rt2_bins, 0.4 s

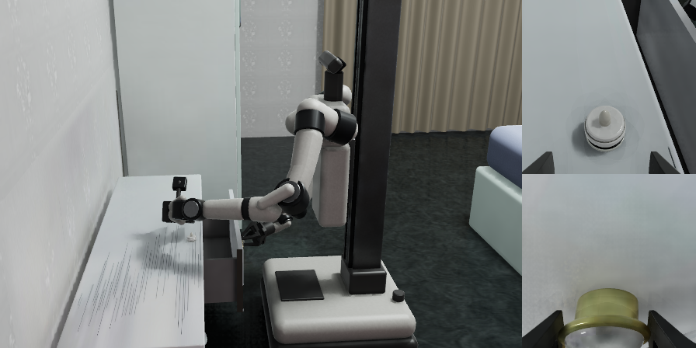R 316 -219 -188, 89 38 -23, 3 -57 -82, 43. L 516 46 50, -12 -88 -45, -99 14 0, 48. Base. Camera 408 1812 826, -8 -94 -34, -100 8 0

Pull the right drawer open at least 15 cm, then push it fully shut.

0 164 129 128 128 128 129 150 128 128 128 128 128 128 117 128 128 128
